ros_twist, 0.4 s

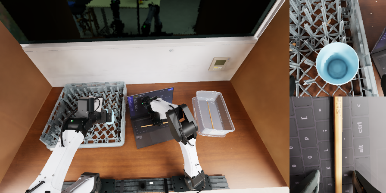R 359 -118 24, 2 -26 -96, -99 -12 1, 37. L 329 214 230, 67 -8 -74, -10 -100 2, 92. Camera -62 -15 852, 63 -1 -78, -4 -100 -2

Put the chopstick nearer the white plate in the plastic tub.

right_twist: {linear: {x: 0.004, y: 0.001, z: 0.009}, angular: {x: 0.01, y: -0.02, z: 0.00}}
right_gripper: {position: 0.000}
left_twist: {linear: {x: 0.000, y: 0.000, z: 0.000}, angular: {x: 0.00, y: 0.00, z: 0.00}}
left_gripper: {position: 0.093}
